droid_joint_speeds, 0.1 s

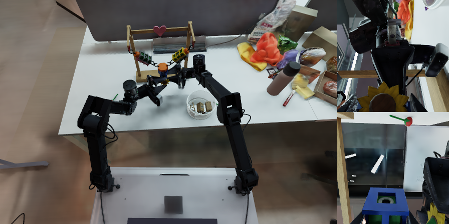R joints 16 151 127 3 -77 159, 529 38 136, -9 99 -9, -100 -9 2, 38. L joints -15 119 61 58 46 90, 473 49 152, 49 -87 -2, -4 0 -100, 51. Camera -95 13 865, 48 2 -87, 1 -100 -1

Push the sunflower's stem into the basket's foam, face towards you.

[0.00, 0.00, -0.01, 0.00, 0.01, 0.00, 1.00, 0.01, 0.00, 0.00, 0.00, 0.02, 0.00, 0.46]
